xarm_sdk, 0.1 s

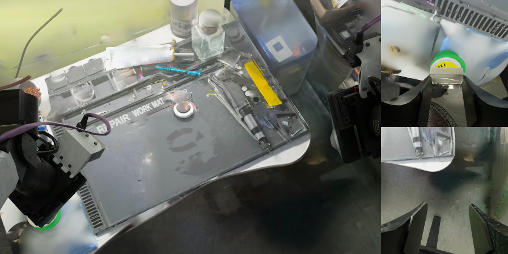R 285 -239 175, 55 15 -82, 26 -97 0, 59. L 256 266 47, 4 -7 -100, -76 -65 1, 41. Camera 53 35 806, 39 -4 -92, -11 -99 0
right.set_servo_cartesian([284.8, -238.9, 174.7, -179.9, -34.5, 15.0])
right.set_gripper_position(577)
left.set_servo_cartesian([255.7, 266.0, 47.0, 179.5, -4.6, -49.7])
left.set_gripper_position(404)

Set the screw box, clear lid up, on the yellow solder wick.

right.set_servo_cartesian([284.9, -238.8, 174.7, -179.9, -34.5, 15.0])
right.set_gripper_position(584)
left.set_servo_cartesian([255.9, 266.2, 45.2, 179.5, -4.6, -49.5])
left.set_gripper_position(333)
